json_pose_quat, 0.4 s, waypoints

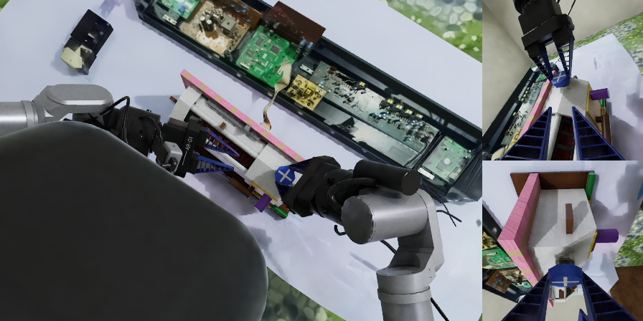R 291 -85 171, 4 47 -88, -100 8 0, 40. L 256 22 191, 27 -95 -17, -87 -16 -47, 28. Camera 145 -71 989, 15 10 -98, 54 -84 0
{"right": {"position": [0.291, -0.085, 0.171], "rotation": [0.178, -0.659, 0.712, 0.162], "gripper": 0.040}, "left": {"position": [0.256, 0.022, 0.191], "rotation": [0.248, 0.479, -0.598, 0.593], "gripper": 0.028}}

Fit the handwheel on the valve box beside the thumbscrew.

{"right": {"position": [0.291, -0.085, 0.169], "rotation": [0.177, -0.661, 0.711, 0.162], "gripper": 0.000}, "left": {"position": [0.257, 0.022, 0.191], "rotation": [0.246, 0.480, -0.599, 0.592]}}
